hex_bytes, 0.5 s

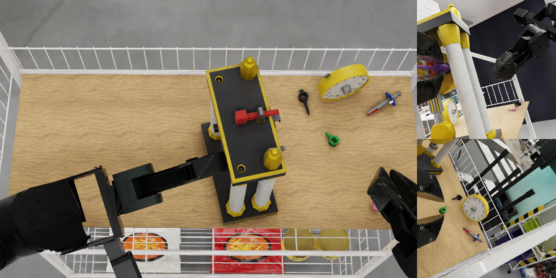R 254 895 281, -22 46 86, 87 49 -4, 19. L 39 861 296, 95 -4 30, -5 96 29, 13. Camera 1025, 0 94 35, 100 0 0

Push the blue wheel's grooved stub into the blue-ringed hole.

84E8B6A7D4838BEA55CB0800800800800800800FFF
